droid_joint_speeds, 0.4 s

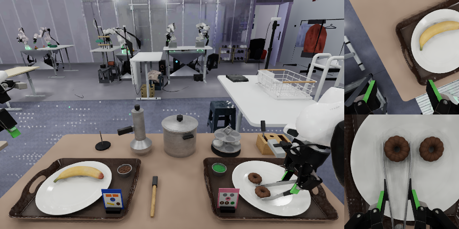R joints 15 -25 -20 -157 3 134 -95, 375 -404 62, 1 22 -98, 100 0 1, 50. L joints -4 -30 23 -135 3 114 41, 418 542 239, 18 -9 -98, -41 -91 0, 89. Camera -102 -24 555, 90 3 -43, 3 -100 -2

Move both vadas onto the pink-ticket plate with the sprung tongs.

[0.00, 0.01, 0.00, 0.00, 0.00, 0.00, 0.00, 0.27, 0.00, 0.00, 0.00, 0.00, 0.00, 0.00, 0.00, 0.01]
